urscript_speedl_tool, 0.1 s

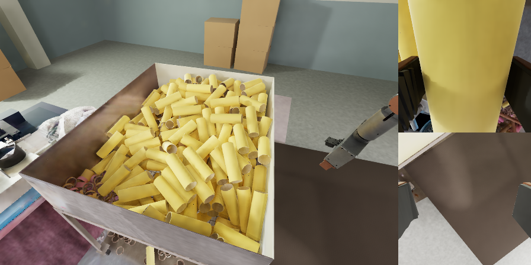R 453 502 433, 0 96 28, 78 -18 60, 72. L -790 510 349, -23 97 10, 89 25 -38, 55. Base. Camera 626, -1 66 75, 100 1 0

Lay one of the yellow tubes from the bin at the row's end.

speedl(in_tool([0.000, 0.000, 0.000, 0.00, 0.00, 0.00]), a=5) # right
rq_move(1) # right
speedl(in_tool([0.010, 0.037, 0.158, 0.00, 0.00, 0.00]), a=5) # left
rq_move(98) # left
set_base([0.000, 0.000, 0.00])
